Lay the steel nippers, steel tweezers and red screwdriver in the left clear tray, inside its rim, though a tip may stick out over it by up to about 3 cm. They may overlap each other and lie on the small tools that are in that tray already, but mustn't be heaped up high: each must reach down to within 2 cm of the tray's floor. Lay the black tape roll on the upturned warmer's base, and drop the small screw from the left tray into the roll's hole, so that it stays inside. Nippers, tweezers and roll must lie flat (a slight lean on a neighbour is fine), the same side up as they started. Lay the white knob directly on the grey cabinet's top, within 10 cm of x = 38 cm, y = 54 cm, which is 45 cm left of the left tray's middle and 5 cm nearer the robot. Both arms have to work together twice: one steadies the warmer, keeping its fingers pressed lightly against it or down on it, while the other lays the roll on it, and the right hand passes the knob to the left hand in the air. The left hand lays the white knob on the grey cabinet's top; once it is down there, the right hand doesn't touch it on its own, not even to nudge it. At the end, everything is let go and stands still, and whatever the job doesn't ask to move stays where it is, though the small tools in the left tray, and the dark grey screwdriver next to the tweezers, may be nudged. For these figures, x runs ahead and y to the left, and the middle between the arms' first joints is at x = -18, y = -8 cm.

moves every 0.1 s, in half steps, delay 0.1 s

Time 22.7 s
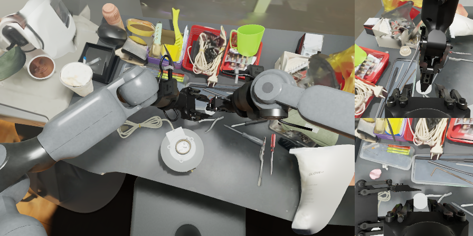C577 R525722308465593513594535503031e619607255 L526722309571570502503500400043e407656252

L500504500500500500480
L500504500500500500489
L500504500500500500489
L500504500500500500489
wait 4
R500500498500498500516
R500498498500498500516
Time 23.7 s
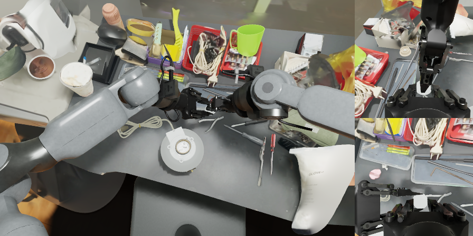C577 R525722308465593512594535503032e619608255 L526723309571570502503500400031e407656252

R500498500500500500513
hold
hold
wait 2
R512484501
R522468500
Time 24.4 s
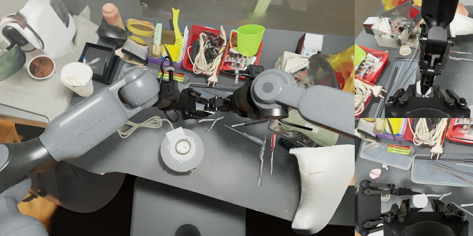C577 R525721308465593512594535504046e620607254 L526724309571570502503500400031e407656252

R543468485508506495500
R557478467517510490500e558500445
R575508431526514483494e569516432 L482486502
R582530408534520480494 L464476502e471472493
R584558384534520476490 L424460508e449458478
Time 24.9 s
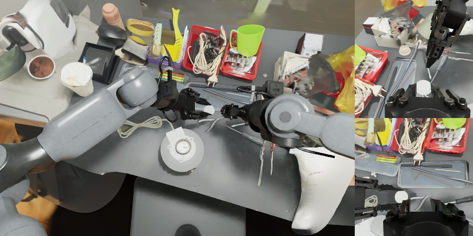C577 R539717303477592532597525499043e629607246 L524722308571570502503499400031e405655251

R581572382533520474493 L398452505
R577584381531520474491 L374458508502486498490
R573594379529520475494 L366466509505474493490
R563600384522514477493 L357492500505468493490
R552600391516508482495e479654490 L359504498505468493490e431474383
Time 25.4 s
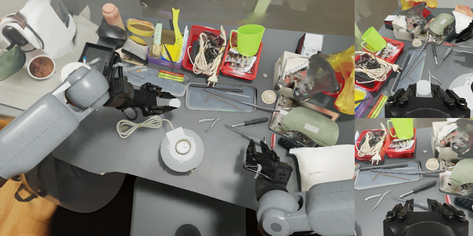C577 R562732282508575566598506482031e629622246 L494713311572568513516502401031e387644236

R540580423507504489500e520620445 L361508498505468491490e443470388
R539568435496506496500 L359508500505466491490
R523532471 L355510500505466493490
R509512491e526518461 L355512498505466493490
R502504498e529520454 L353514500503466494490
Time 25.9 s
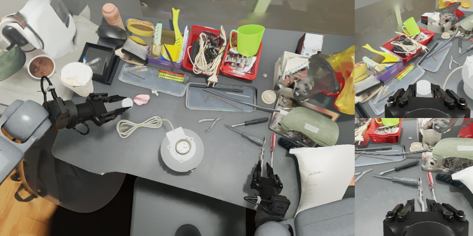C577 R569746269514571569598500480027e628642241 L458713312570560538545505411031e374632211

R508504495 L351516501503466494490
R506504495 L350522507503464494490
Re518514466 L348530509504464496490
Re523518453 L353538517504464496490
R506502497 L354544524503464494490
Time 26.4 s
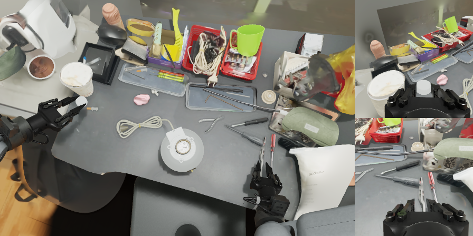C577 R569746269514571569598500480027e632645234 L422716315558553562571504429031e371621201

L359554534505464493490
Re519516458 L362562540505464493490
Re522520447 L368568543503464494490
R508502495 L366568547504464496490e516586514
L382574543504470496490e524602515
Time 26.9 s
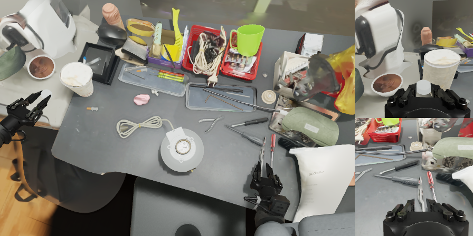C577 R570746269514571569598500479027e636648227 L390729325539545580590501455031e373630205

Re514514460 L391580536504474496490
Re517516454 L424578527502484498490
R506502495 L452570519502494502490
L473550511
L482534504
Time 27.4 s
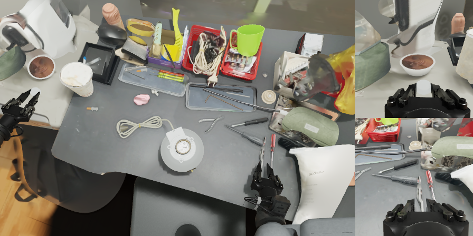C577 R570746268515571569598500479027e637650222 L373748333529543586595499468031e380652211

Re509510471 L490516501
Re507510473 L498506498
R502502498 L498502498
L500502496
L500502496
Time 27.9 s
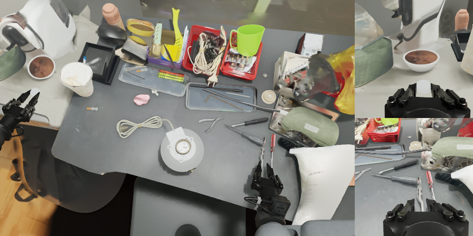C577 R570746268515571569598500479027e638651220 L371750333528542586595500469031e382656213

L500504498
L500504498
hold
hold
hold
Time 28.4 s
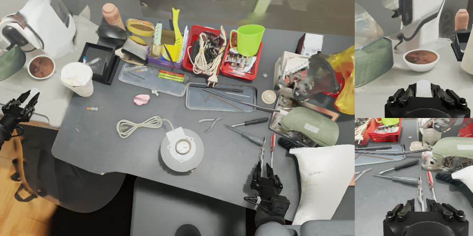C577 R570746269514571569598500479027e638651219 L371750333529542586595500469031e383656213

L500502498498500500518
L500502498498500500518
L500500500500500500514
L500496502
L498496502
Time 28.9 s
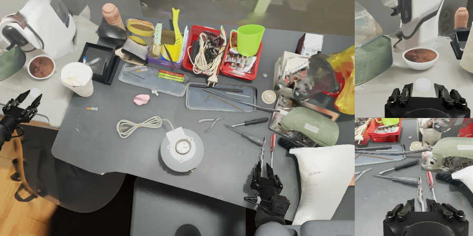C577 R570746269514571569598500479027e638651219 L372751333529543585595500468047e382655212

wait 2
R504514514 L495484489
R507528527 L491470475
R510536533500498500500 L485450455
R506538536e495514494 L490438443
R506528521e495518491 L492448449
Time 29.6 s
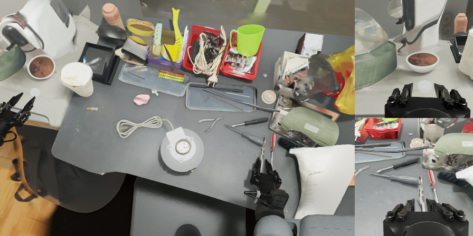C577 R571752273513571569598501481027e638652220 L368743326528543586595500469047e378648207

R502522504 L502464462
R498512496500500500474 L508486479
R498506498500500500474 L503498492
R500504496498500500484 L504504498
R500504496498500500486
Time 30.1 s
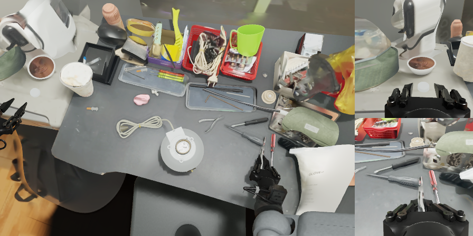C577 R571755276513571569598501480015e637653219 L367736320528543586595500469047e374637202

R500504496498500500486
R500504496498500500486
R505490493
R509476493
R519462494
R528456495e528466465
R522472496e519480472
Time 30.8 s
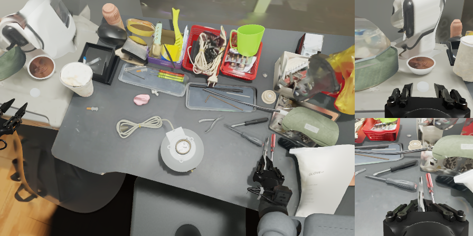C577 R574750275513571569598500481015e640650216 L367737320528543586595500468047e374637202

R512490497
hold
hold
hold
R496498498
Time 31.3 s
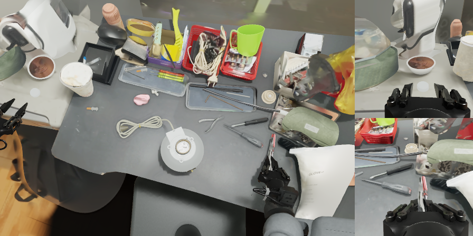C577 R576748274514571569598500480015e642647213 L367737320529543586595500468047e374637202

hold
hold
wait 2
R498480502
R496460502
R475446525502488500490
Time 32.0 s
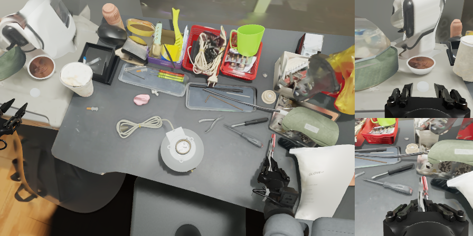C577 R575746274513572568598500481015e642647213 L367737320529543586595500468047e374637202

R455446543502478498490
R425460571504464500490
R401474590504454500490
R396480598504452498490
R393478603506450499490
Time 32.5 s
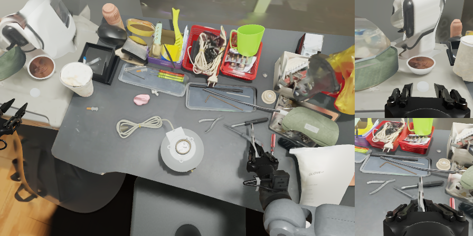C577 R558738286493572569599499510015e642643218 L367737320529543586595500468047e374637202

R393478605506450499490
R397480604506452497490
R393478607506450497490
R391478605506450497490e450474590
R393476607506452497490e440470595
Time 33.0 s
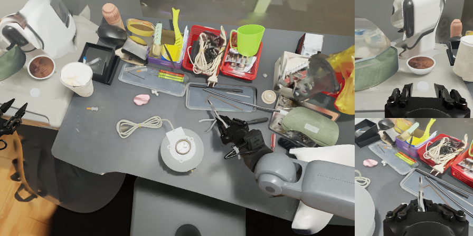C577 R530735308463571560584498554015e634641234 L367737320529543586595500468047e374637202

R391480605506450497490
R389492601506448497490
R386506593506448495490
R382526582504448496490
R378538574504448496490
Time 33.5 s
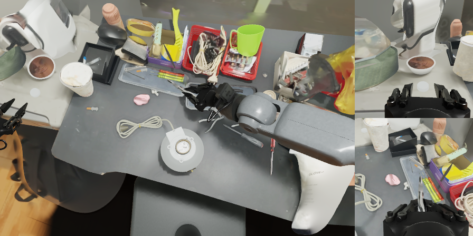C577 R501734329440570538550496587015e614637255 L367737320529543586595500468047e374637202

R390548563504454496490
R397548554504458496490
R435562531502476496490
R464568518502490498490
R488562501
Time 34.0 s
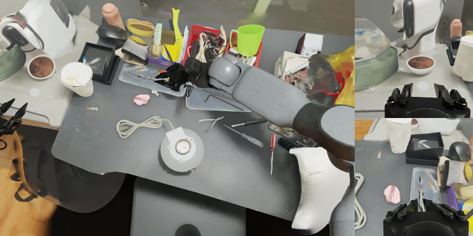C577 R479746341432571518519493598015e584642269 L367737320529543586595500468047e374637202

R500546500
R500522500
R502510500
hold
hold
